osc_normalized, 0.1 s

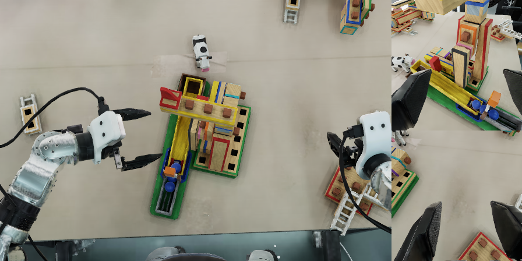R 315 -282 149, 75 20 -63, 20 -98 -6, 54. L 306 81 193, 25 -92 -31, -96 -26 0, 78. Camera 78 5 928, 31 -1 -95, -2 -100 0

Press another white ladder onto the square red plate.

[-0.004, -0.033, -0.027, -0.002, 0.012, -0.046, -0.36, 0.000, 0.000, 0.000, 0.000, 0.000, 0.000, -0.90]
